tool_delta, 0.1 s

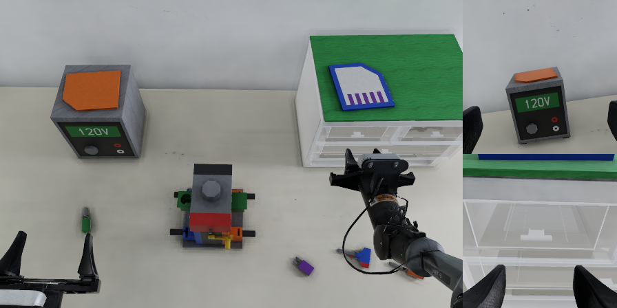R 283 689 403, 0 30 96, 100 0 0, 52. L -291 603 187, 0 -6 100, 99 12 0, 99. Camera 865, 0 86 51, 100 0 0

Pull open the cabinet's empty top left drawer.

R507499510500502500499
